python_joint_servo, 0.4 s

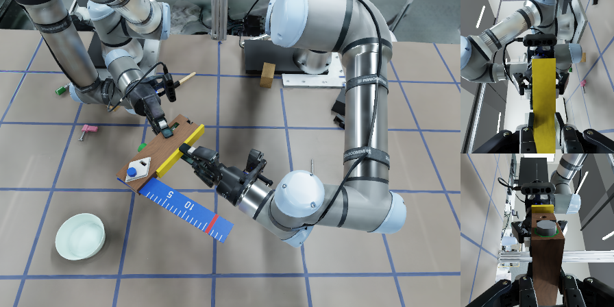R joints 85 -50 140 -272 -52 -91, 507 -120 224, 84 54 1, -3 2 100, 31. L joints -98 -146 -49 -164 29 271, 550 -76 224, -59 -81 0, 2 -2 -100, 29. Camera 891 -2 803, -51 5 -86, 1 100 5
right.servo_j([1.479, -0.878, 2.440, -4.745, -0.901, -1.582])
right.gripper.move(0.031)
left.servo_j([-1.708, -2.550, -0.855, -2.854, 0.503, 4.732])
left.gripper.move(0.029)

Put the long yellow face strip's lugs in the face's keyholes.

right.servo_j([1.479, -0.878, 2.440, -4.746, -0.902, -1.582])
right.gripper.move(0.000)
left.servo_j([-1.711, -2.563, -0.827, -2.868, 0.501, 4.731])
left.gripper.move(0.000)
